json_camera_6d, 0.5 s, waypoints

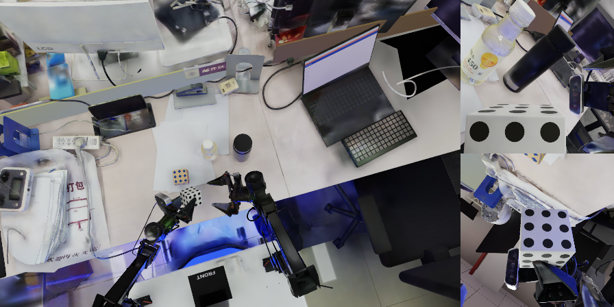R -65 146 1232, -94 3 35, 18 90 41, 87. L -152 163 1266, 61 -72 33, 65 21 -73, 57. Camera 1444, 0 -20 -98
{"right": {"position": [-0.065, 0.146, 1.232], "rotation": [0.304, -0.443, 0.843, 0.179, 0.896, 0.406], "gripper": 0.087}, "left": {"position": [-0.152, 0.163, 1.266], "rotation": [-0.458, -0.660, -0.596, 0.650, 0.208, -0.731], "gripper": 0.057}}

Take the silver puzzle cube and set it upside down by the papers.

{"right": {"position": [-0.038, 0.148, 1.222], "rotation": [0.299, -0.445, 0.844, 0.193, 0.895, 0.403], "gripper": 0.088}, "left": {"position": [-0.162, 0.188, 1.304], "rotation": [-0.211, -0.789, -0.577, 0.844, 0.151, -0.515], "gripper": 0.016}}
